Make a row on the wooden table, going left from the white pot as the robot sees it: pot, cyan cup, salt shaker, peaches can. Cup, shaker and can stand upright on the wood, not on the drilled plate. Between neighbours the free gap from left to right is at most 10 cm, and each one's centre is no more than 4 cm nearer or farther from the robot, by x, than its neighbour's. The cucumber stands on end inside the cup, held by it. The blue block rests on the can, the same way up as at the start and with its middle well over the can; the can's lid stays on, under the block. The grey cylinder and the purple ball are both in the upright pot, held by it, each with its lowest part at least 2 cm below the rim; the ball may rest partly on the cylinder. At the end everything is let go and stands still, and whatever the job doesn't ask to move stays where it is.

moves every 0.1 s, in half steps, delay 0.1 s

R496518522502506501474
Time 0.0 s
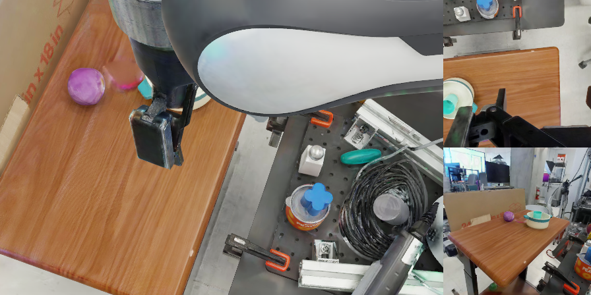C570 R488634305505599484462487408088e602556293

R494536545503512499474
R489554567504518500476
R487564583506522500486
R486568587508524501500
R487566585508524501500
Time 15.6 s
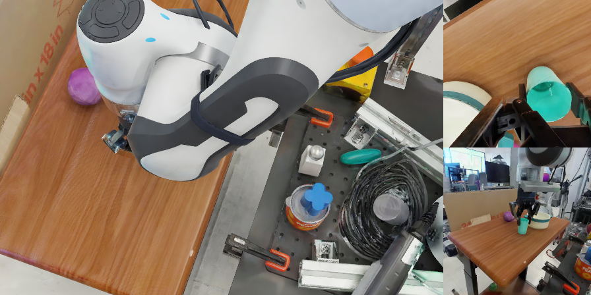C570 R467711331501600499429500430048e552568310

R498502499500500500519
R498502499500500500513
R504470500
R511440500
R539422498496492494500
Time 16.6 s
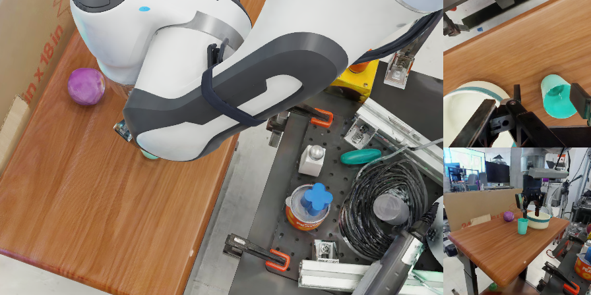C570 R478701333513599496437505423058e560564308

R615488484479474477500
R611488485479474477500
R613486486479474477500
R615484486479474477500
R610482487480474479500
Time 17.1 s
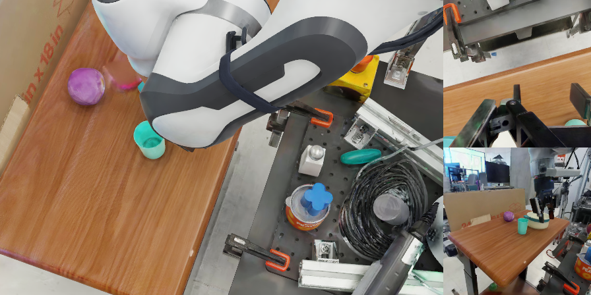C570 R495702332529595491449507414058e563562308

R613484490481474478500
R617486491481472478500
R612488494481474478500
R601496494482476480500
R586502493484478481500
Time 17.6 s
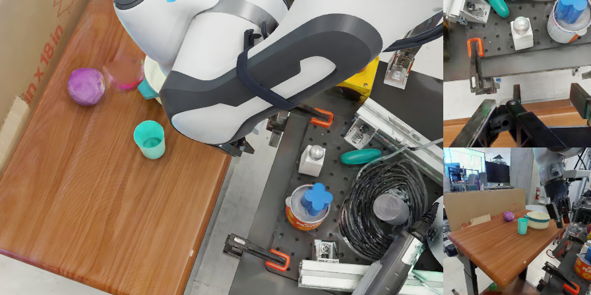C570 R512704331544589487463505407058e565562309

R576504493485480483500
R563506492486482486500
R552504494487484489500
R543504495487486489500
R538504495489488489500
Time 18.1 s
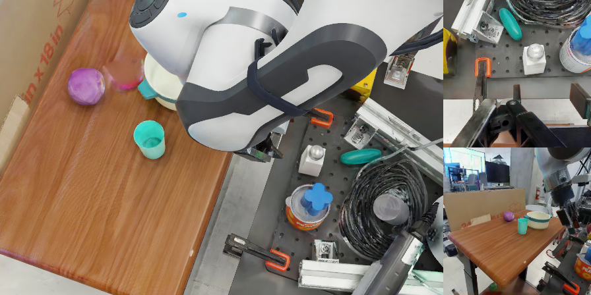C570 R520706330551585488471504404058e564562309

R534504496488490491500
R532504495490490492500
R532504495490490492500
R532504495490490492500
R526498495490492492500
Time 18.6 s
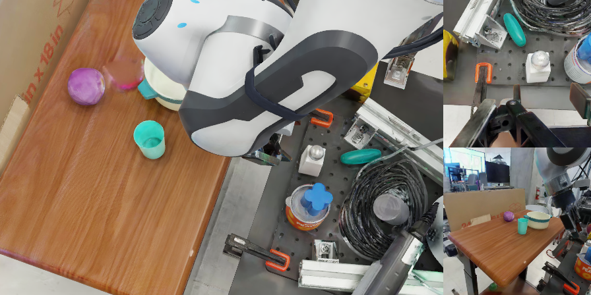C570 R523709330555583488475503403058e562563310

R521494495491494495500
R519490496493496495500
R516488498493496497500
R514488497493496497500
R514488497493496497500
R514488497493496497500
R514488497493496497500
R514488497493496497500
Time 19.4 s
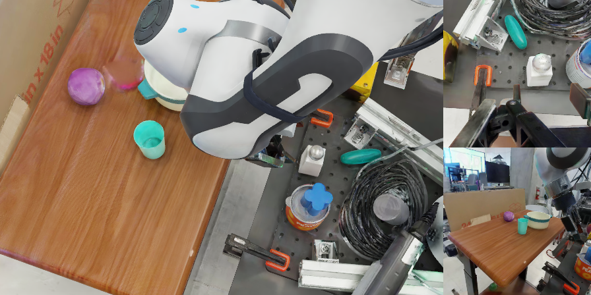C570 R524710330557582488477502403058e560564311

R511488498494498498500
R509490499
R504490500
R503490499
R501492498
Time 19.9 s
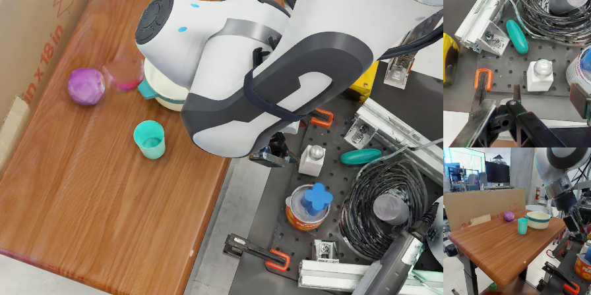C570 R526710330558581487478501402058e561564311

R501492498
R501492498
R501492498
R501492498
R501492498
R501492498
R501494496
R501496496
R502500494
R502502494
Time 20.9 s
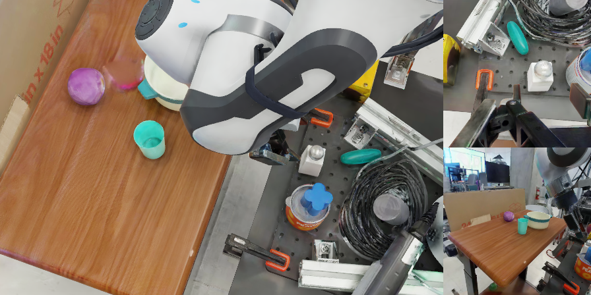C570 R526708330558581487478500402058e561564311

R502502494
R502502494
R502502494
R502502494
R502502494
R501502496
R503502497
R503502497
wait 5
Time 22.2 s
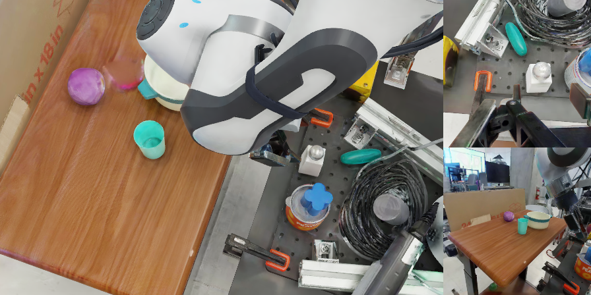C570 R526708329558580486477500403058e561564311

R512520496
R524538492
R531554491
R535564492
R530564494
R526560499
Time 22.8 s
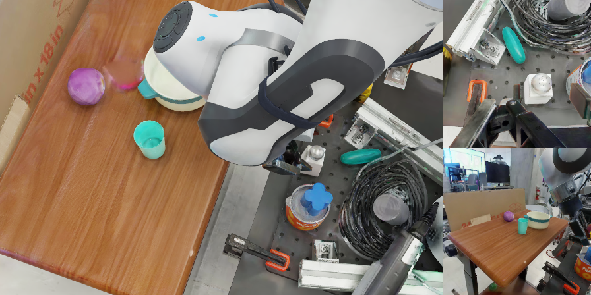C570 R532714327558580486477499403058e561564311

R518550503
R510542506
R503532510
R498526510
R496522511504500501460
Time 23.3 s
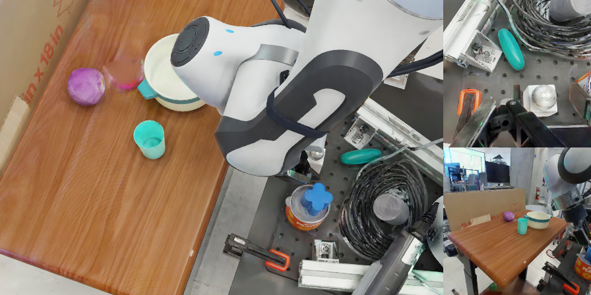C570 R535719325558580485477498403058e559565312

R496520511504498501460
R496520511504498501460
R498520512504500501460
R498518512504500500464
R498518512504498500471
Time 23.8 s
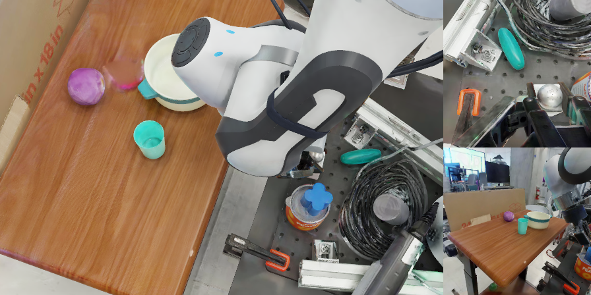C570 R535719325558580485477498403030e559565312

R496490511504498500471
R496462511504498500471
R495428513
R496398511
R494414510
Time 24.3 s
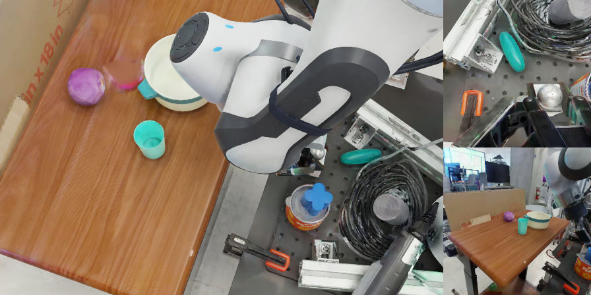C570 R535713326558580485477499403030e562563310

R495442509
R497474503
R502494501
R503502499
hold
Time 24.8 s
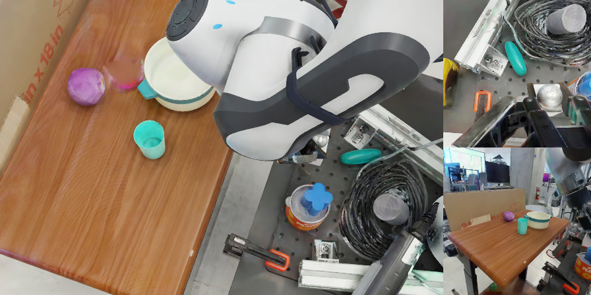C570 R535705327557581486477500403030e570560307

hold
hold
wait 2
R499502504
R469502497
R440502490
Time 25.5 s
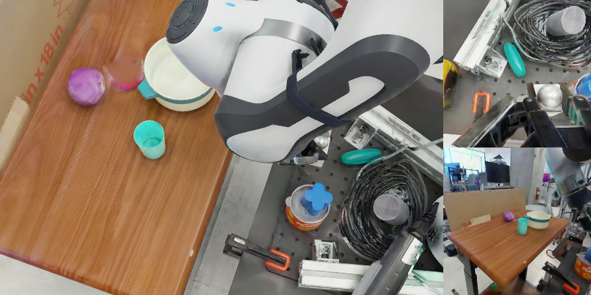C570 R535705326557581487478500403030e569560307

R442502490
R425504482
R416506478501506498490
R405506474501508498490
R424506479501508498490
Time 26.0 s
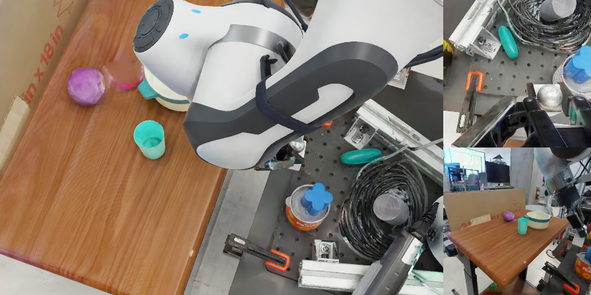C570 R522705324557581488481499402030e563562308

R420506480501508496490
R416506478501508496490
R404506476501508496490
R422506481501508496490
R418508479501508496490
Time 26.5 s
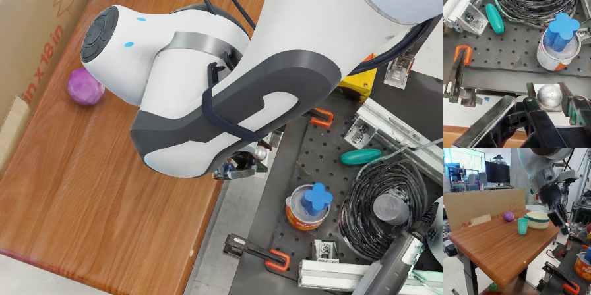C570 R510704321557581488481499402030e556566309

R414508478501508496490
R402508475501508498490
R422508481501508498490
R418508479501508498490
R414508478501508496490
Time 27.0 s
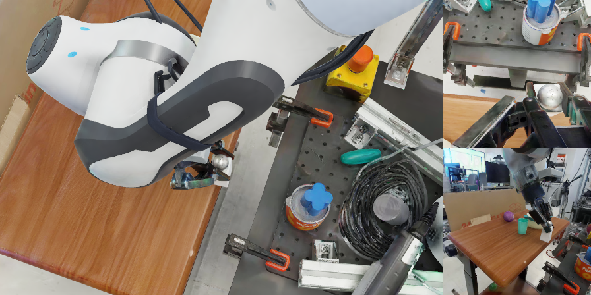C570 R495704317557581488481499402030e547572310

R402508475501508496490
R420508480501506496490
R416512478501506496490
R414512478501508496490
R410512478501508498490
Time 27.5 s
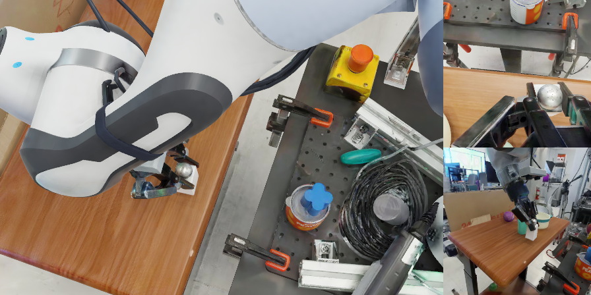C570 R481704313557581488481499402030e539578310

R422512481501508498490
R431518484501508498490
R441524486501508496490
R449526487501508496490
R456526487501508496490
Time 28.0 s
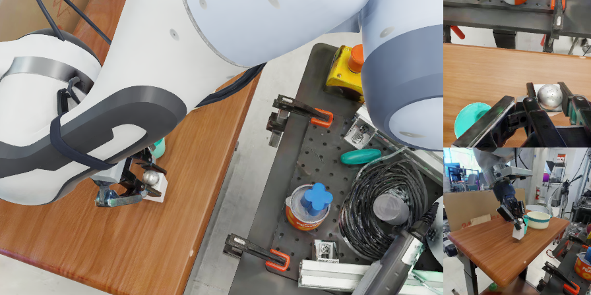C570 R470706311557581488481499402030e532585310

R461524489503508499490
R471518491503508499490
R479516494503508499490
R484518496501508498490
R487522495501508498490
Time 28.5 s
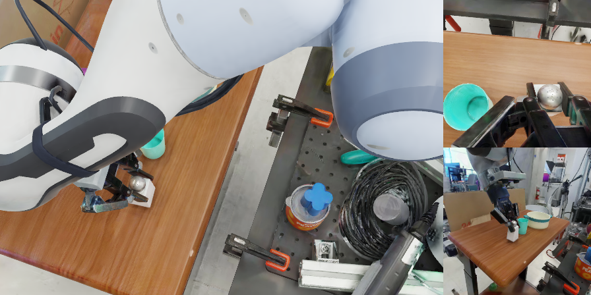C570 R466708310557581488481499402030e529590310

R487524495501508498490
R489524496503508499490
R489518496503508499490
R489514496503508499490
R489510496503506499490
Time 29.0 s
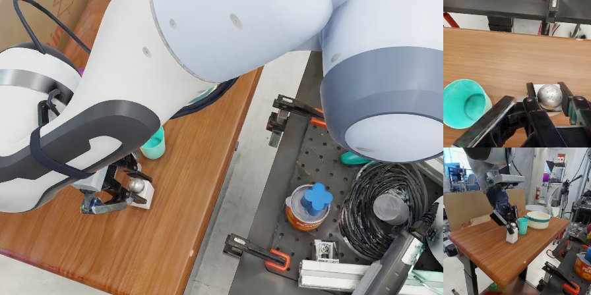C570 R465710310558581487480499402030e527591310

R491510495503506499490
R493510495503506499490
R493510495503506499490
R494510498503506499490
R494510498503508499490
R494510498503508499490
R494510498503508499490
R494510498503506499490
R494510498503506499490
R494510498503506499490
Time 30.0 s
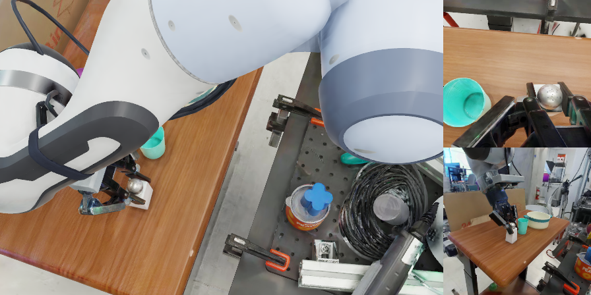C570 R465710309558581487480499402030e527592310

R494510498
R494510498503506499531
R494510498500504500531
R494510498500504500531
R494508498500504500523
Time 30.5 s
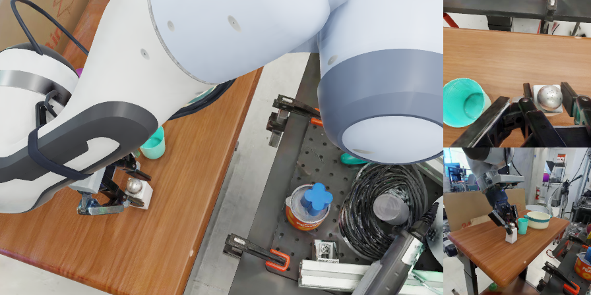C570 R465711309558581487479499402042e527592310

R499478497500504500514
R501450498500504500505
R533424498502506505500
R565406497504508512500
R597420499507508516527
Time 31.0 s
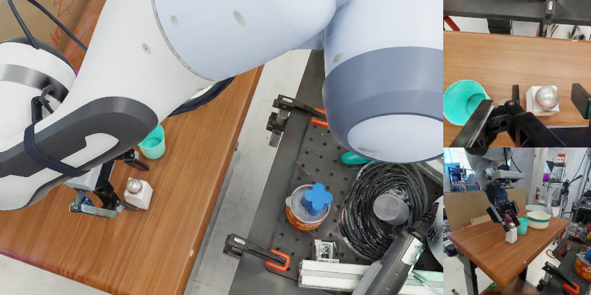C570 R466704309557581487479499402061e531587309

R618442500507510520527
R625470499507510522525
R629486498507512522516
R629494500507512522507
R626496501507510522500
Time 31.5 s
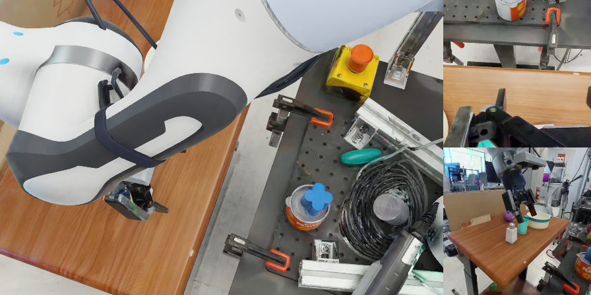C570 R483697309550586488476500403088e548571307

R621494502508510524500
R620492501508510524500
R617490502508510524500
R617488502508510524500
R616488504507510526500
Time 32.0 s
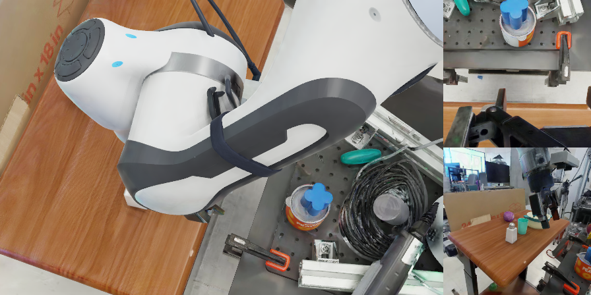C570 R502697308541590489472501404088e567561302

R614490505507508526500
R604502503506508528500
R591512503505508526500
R576518503505506526500
R561518504504504523500
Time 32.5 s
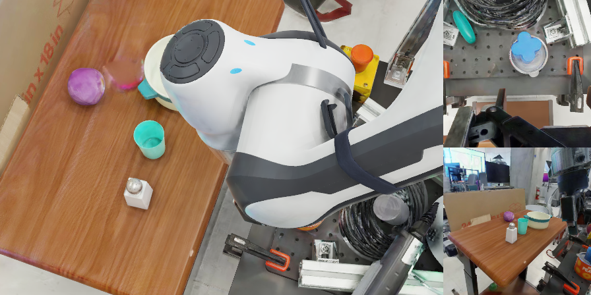C570 R519698308532594491468502405088e586556297

R545514506504504519500
R530514505502504518500
R519516505501502515500
R512518507501502513500
R509518505501502513500
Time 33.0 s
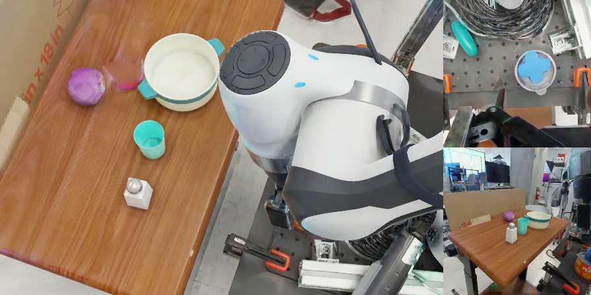C570 R525701308526596492466502406088e593556295

R507518505499502513500
R507518505499502513500
R507516505500502511500
R504512506500500511500
R502506505501500509500
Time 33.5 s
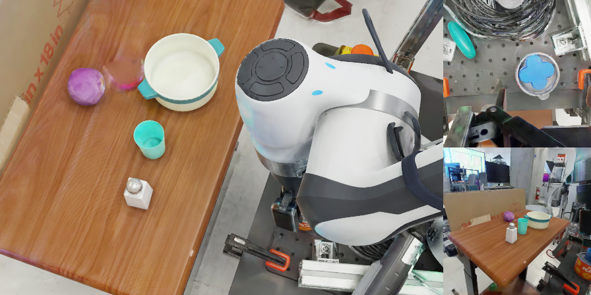C570 R527704308523597493465501406088e593556295

R500504506499500508500
R498502506499500508500
R498502506499500508500
R498502506499500508500
R498502506499500508500
R500502506500500506500
R502500505
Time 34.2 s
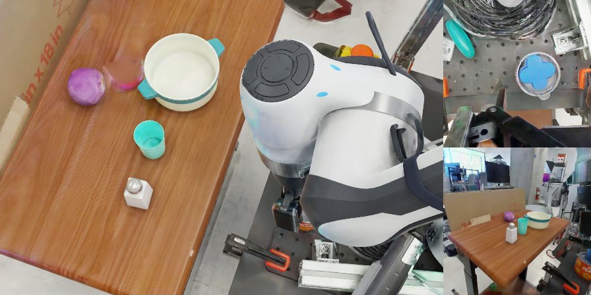C570 R527705308522597492465501406088e593556295

R503498503
R500496504
R499496504
R499496504
R504522500
R510548497
R515574495
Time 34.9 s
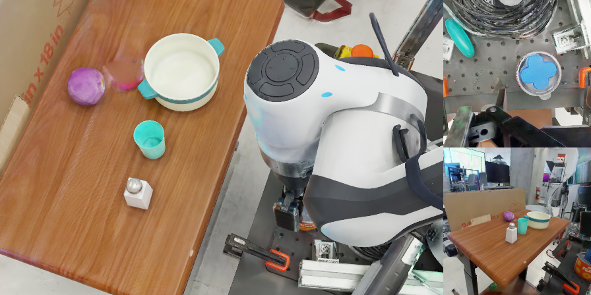C570 R527706308520598493465500406088e592556295

R518590492
R514586491
R512576490
R505560491
R503548493
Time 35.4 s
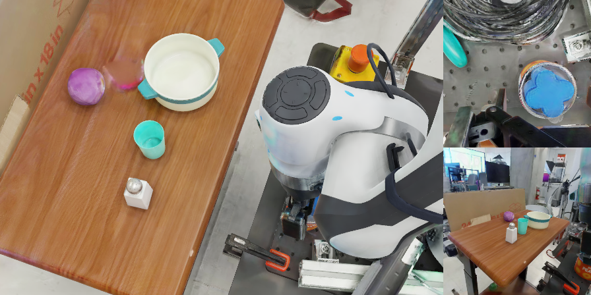C570 R531720307520598493464500407088e580557299

R498530495
R495518496
R493510497500498500460
R491506496499498502460
R491506496499498502460
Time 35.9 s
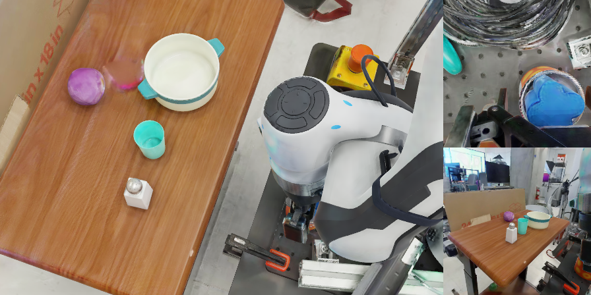C570 R531723307520598493464500407076e574558301

R493506497500498500460
R495506496500498500460
R495506496500498500460
R495478496500498500460
R495450496500498500460
